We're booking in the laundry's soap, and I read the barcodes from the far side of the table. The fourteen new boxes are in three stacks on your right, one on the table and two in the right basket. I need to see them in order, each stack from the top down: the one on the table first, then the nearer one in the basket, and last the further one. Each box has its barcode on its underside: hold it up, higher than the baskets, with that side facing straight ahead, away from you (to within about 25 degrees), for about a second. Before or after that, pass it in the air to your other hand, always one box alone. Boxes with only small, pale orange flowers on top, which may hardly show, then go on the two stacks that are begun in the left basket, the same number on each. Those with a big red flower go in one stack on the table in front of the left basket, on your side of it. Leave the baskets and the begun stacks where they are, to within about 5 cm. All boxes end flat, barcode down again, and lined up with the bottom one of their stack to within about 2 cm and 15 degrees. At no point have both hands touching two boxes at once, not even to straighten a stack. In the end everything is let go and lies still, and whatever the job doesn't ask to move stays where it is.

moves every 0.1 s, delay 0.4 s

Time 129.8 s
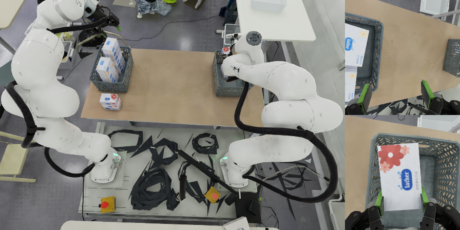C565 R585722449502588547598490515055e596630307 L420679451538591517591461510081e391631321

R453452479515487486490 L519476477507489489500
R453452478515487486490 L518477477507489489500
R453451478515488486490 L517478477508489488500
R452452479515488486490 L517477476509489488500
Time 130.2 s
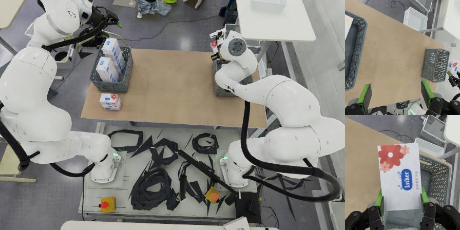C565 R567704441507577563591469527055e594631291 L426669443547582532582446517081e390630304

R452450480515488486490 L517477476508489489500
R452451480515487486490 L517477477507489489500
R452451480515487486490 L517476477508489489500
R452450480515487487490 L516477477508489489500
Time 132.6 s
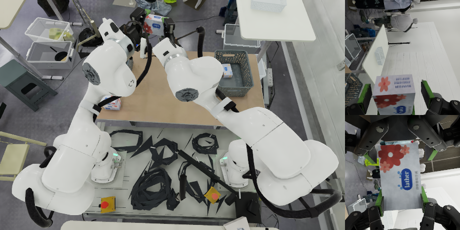C565 R488628409477510597513402513055e586638269 L475627412543517589513402513081e408652257

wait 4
L499500499500500500460
L499500499500500500460
L499500499500500500460
L500500499500500500460
L500500500500500500460
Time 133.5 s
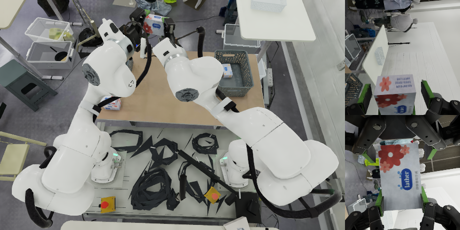C565 R488628409477510597513402513055e586638269 L475627412543517589513402513081e408653257

L500500500500500500460
L500500500500500500460
R499500500500500500527 L500500500500500500460
R499500500500500500527
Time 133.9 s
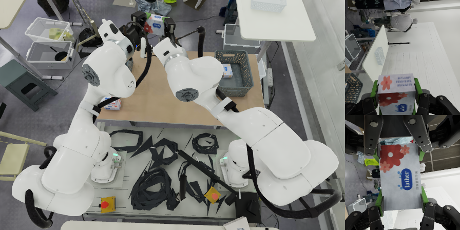C565 R489628409477510597513402513055e586638269 L475627411543517589513402513055e408653256

R510501492500500500527 L486498502
R521501486500500500520 L473497505
R543510482497503503512 L453510502494500501490
R555520484494505505500 L446525498488500501490
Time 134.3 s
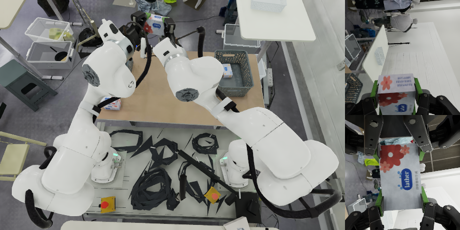C565 R489628409477510597513402513055e586638269 L475627411543517589513402513055e408653256

R557536502489510509500 L446543490482498502490
R551544517486512513500 L455553485478498502490
R546548529484514513500 L460561484476497502490
R545545528485514514500 L458557486476497502490
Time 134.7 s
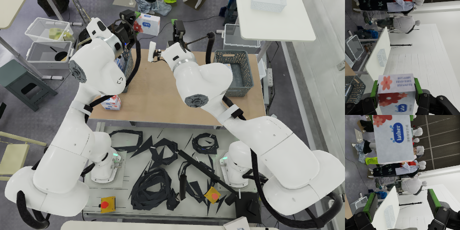C565 R500630403479511597517402515081e592641262 L461630413542522588513403519055e404653255

R545546526485514514500 L459557485476497502490
R544547526485514514500 L459557485476497502490
R545547528484514514500 L459557485477497502490
R544546528485514514500 L460557485477497502490
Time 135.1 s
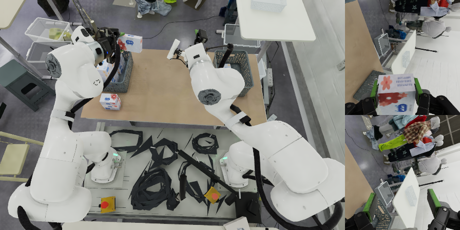C565 R521648410493528596538412528081e597643258 L442653408538550578514414549055e403660248

R543546527485514514500 L460557486476497502490e498482516
R544547528485514514500 L459556487476497501490e497477522
R544546528484513514500 L460556487477498501490
R544545528485513514500 L459556487477498502490
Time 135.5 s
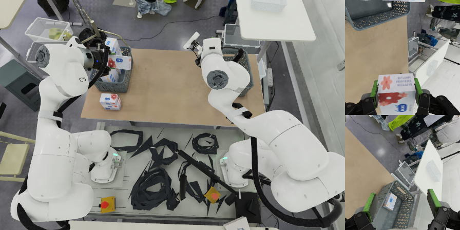C565 R541668421505548588562430535081e597640264 L425678402533575557513437576055e405659250

R544545527485513514500 L461557487478498502490
R544545527485514514500 L463558488478498501490
R543546528484514514500 L471557492483499501490
R543546528484513514500 L478555494487499501490
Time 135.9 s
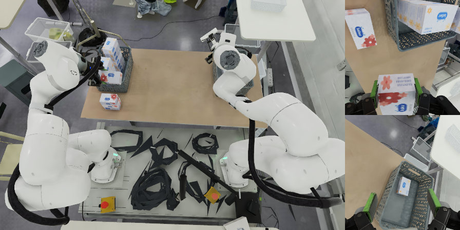C565 R559688431510567573582453532081e597635276 L408703396529591528510468594055e404650259

R538550526486511513500 L489539498495499501490
R535553523488510512500 L496528499
R526560518491508510500 L500515502
R521563516493507508500 L502515501
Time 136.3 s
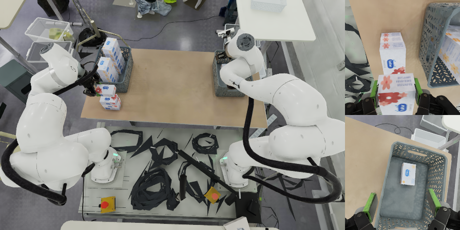C565 R576705440508582557594475522081e598631291 L395725391527596503508495600055e404640274

R512563511496504504500 L501508502
R507560507498502502500 L501502502
R502543503 L501498501
R501529501 L501498501
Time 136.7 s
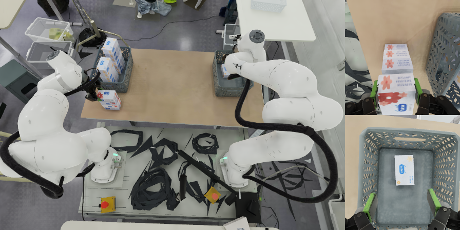C565 R592731449500592539600496508081e597631314 L391739390526597499507500600055e403636281

R500510501
R501504500
R502500501
hold
